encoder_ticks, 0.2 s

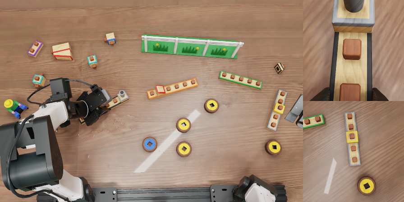R joints -34 59 77 -80 -3 -1, 188 -369 287, 44 -28 -85, -53 -85 0, 93. L joints 10 100 41 -16 39 67, 314 200 18, 33 -60 -73, -88 -48 0, 31. Camera 20 38 903, 33 -1 -94, -2 -100 0
1664,2716,2929,1143,2010,2031,93,2166,3191,2520,1864,2495,2811,31

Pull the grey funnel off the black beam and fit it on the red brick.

1664,2716,2929,1143,2010,2031,93,2154,3213,2540,1842,2516,2857,0
